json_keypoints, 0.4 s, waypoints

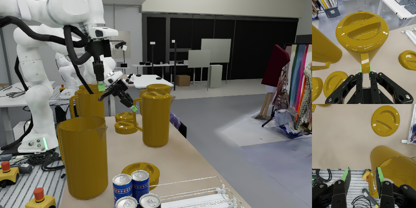R 354 -149 355, 9 0 -100, 1 -100 0, 43. L 513 79 191, 62 -15 -77, -23 -97 0, 20. Camera 352 -964 503, 24 93 -26, 97 -25 0
{"right": {"points": [342.7, -149.3, 474.4, 353.6, -117.1, 355.0, 354.0, -180.6, 354.8]}, "left": {"points": [438.8, 97.1, 283.2, 508.5, 59.1, 190.9, 518.0, 98.4, 190.7]}}

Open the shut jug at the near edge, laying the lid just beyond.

{"right": {"points": [327.5, -133.3, 477.8, 322.5, -100.3, 358.2, 347.1, -159.6, 358.0]}, "left": {"points": [316.1, 48.5, 285.4, 386.7, 16.6, 193.2, 392.5, 35.8, 193.2]}}
